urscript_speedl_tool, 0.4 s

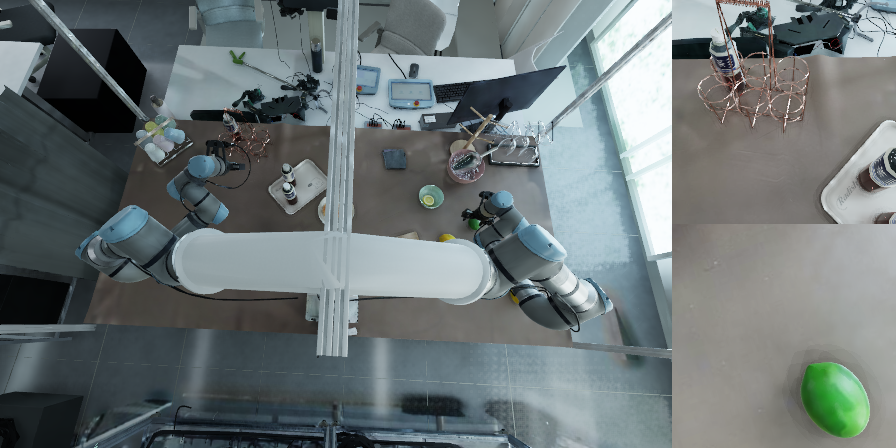R 720 1493 501, 0 100 0, 94 0 -35, 81. L -450 1197 659, 2 87 50, 100 0 -5, 88. Camera 1583, 1 95 31, 100 -1 0

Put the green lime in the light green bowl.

speedl(in_tool([-0.004, 0.006, -0.001, 0.00, 0.00, -0.01]), a=5) # right
rq_move(20) # right
speedl(in_tool([0.000, 0.000, 0.000, 0.00, 0.00, 0.00]), a=5) # left
rq_move(1) # left
